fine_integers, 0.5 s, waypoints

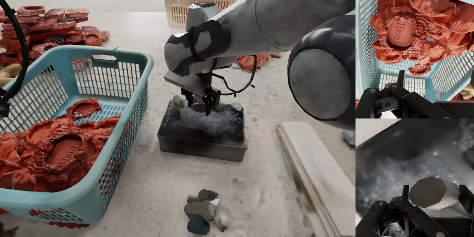R 647 -73 135, 1 -4 -100, 67 75 -2, 69. L 344 366 390, 47 1 -88, -2 100 0, 88. Camera -4 36 672, 75 -4 -66, -5 -100 0
64675,-7294,13492,11095,29089,-496,6942,34433,36553,39020,-222,26534,69,8840

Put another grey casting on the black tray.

65737,-6557,10133,12021,29032,-20,2935,34434,36550,39020,-221,26533,69,8840
